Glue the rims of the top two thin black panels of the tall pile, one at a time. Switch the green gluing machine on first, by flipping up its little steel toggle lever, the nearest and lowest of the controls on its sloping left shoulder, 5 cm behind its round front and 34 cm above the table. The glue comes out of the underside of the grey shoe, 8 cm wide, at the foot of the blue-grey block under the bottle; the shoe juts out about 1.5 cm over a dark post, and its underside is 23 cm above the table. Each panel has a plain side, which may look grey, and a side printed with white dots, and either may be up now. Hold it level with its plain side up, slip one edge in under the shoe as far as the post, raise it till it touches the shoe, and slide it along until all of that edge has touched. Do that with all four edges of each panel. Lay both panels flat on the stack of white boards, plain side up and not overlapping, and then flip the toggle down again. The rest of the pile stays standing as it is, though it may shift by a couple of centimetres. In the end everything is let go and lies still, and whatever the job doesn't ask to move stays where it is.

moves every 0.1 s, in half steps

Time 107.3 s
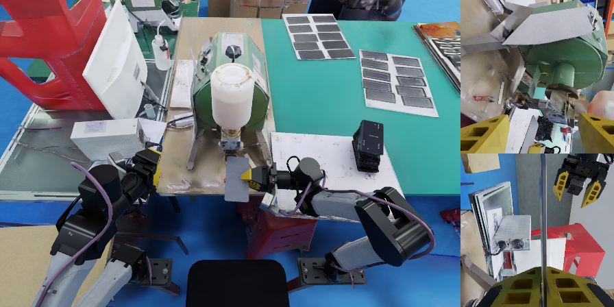C557 R512663336400497503503400496001 L456641337539532586520406526056

R500496498
hold
R500498504
R499498510
R499498512
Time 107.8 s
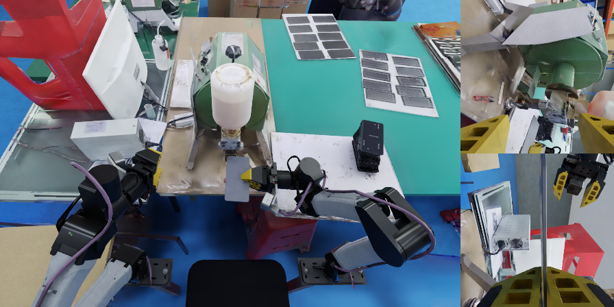C557 R512663337400497504503400495001 L456641337539532586520406526056

R499498518
R496498522
R496500522
R496500520
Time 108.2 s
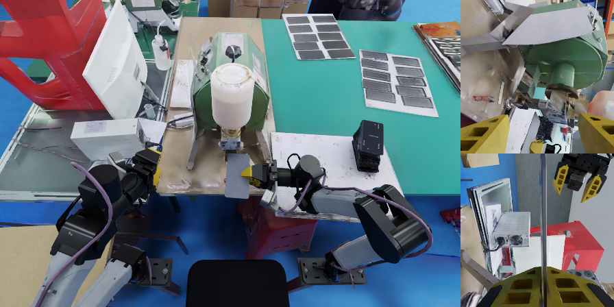C557 R512663339400497505503400495001 L456641337539532586520406526056

R496498520
R497498518
R497498518
R497500518
